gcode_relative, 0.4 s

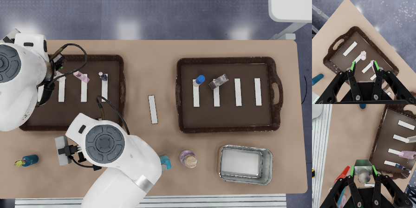R 416 162 122, -8 25 -97, 96 26 -1, 63. L 639 337 129, 18 19 -96, 71 -70 0, 66. Camera 465 13 854, 10 -3 -99, 0 -100 3

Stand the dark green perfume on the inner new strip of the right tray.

T1 G91 G1 X19.1 Y-42.5 Z12.8 A0.3 B0.0 C-1.5 S23.2
T2 G91 G1 X-13.2 Y-21.7 Z4.4 A-0.6 B0.7 C0.1 S64.8
